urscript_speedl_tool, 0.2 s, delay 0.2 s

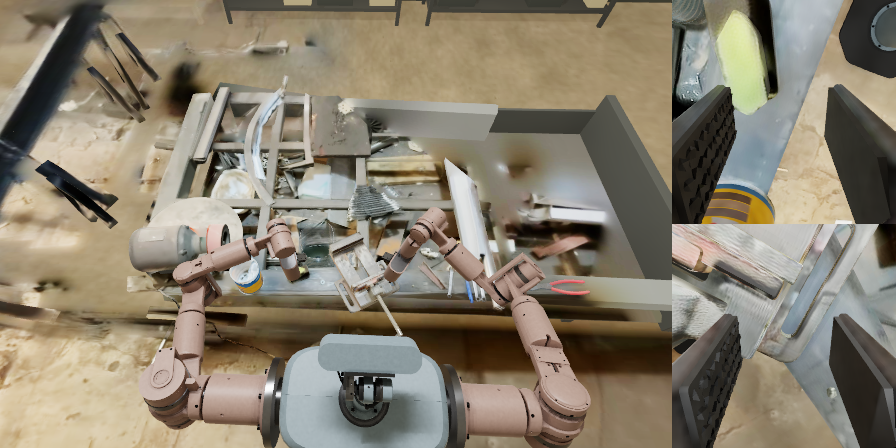R 190 1212 560, -12 99 8, 58 0 82, 40. L -171 1209 565, 4 100 2, 31 1 -95, 40. Camera 1318, -1 84 54, 100 1 0

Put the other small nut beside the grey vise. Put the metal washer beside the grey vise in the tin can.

speedl(in_tool([-0.135, 0.076, 0.075, -0.03, -0.19, 0.07]), a=5) # right
rq_move(129) # right
speedl(in_tool([0.130, 0.048, 0.092, 0.00, -0.05, 0.01]), a=5) # left
rq_move(130) # left
